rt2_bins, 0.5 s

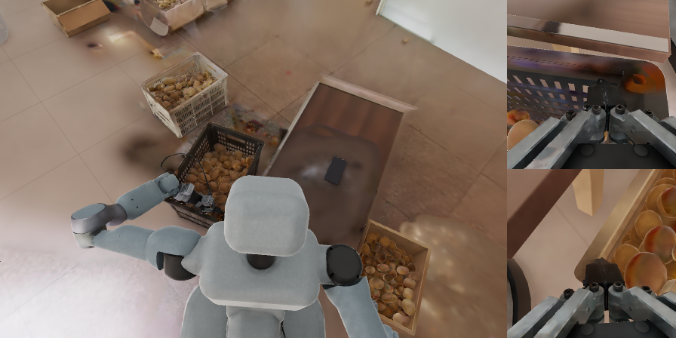R 8 -401 186, 57 11 -81, 19 -98 0, 0. L 301 176 272, -14 -78 -61, -98 18 0, 0. Camera -171 17 1520, 50 2 -86, 7 -100 1

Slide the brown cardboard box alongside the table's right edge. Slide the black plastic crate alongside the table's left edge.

0 129 129 128 128 128 127 255 128 126 128 129 128 130 255
